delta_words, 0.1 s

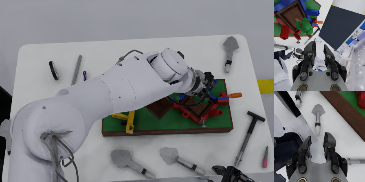R 259 972 101, -75 50 43, 49 -1 87, 37. L 224 775 342, 65 74 16, 63 -65 43, 23. Camera 1019, 0 92 39, 100 0 0

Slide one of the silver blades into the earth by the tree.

R left 3 down 1 tipaway 0 open 1 L right 0 open 1
